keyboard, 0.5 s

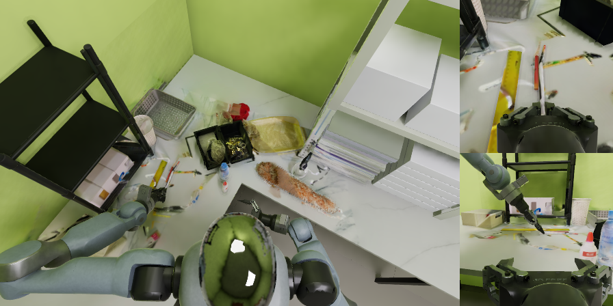R 33 1141 270, -93 20 30, 31 0 95, 103. L -301 1200 394, 18 78 60, 96 0 -29, 9. Camera 1211, 1 90 44, 100 -1 0

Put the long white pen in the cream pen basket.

L> r51 s1 x9
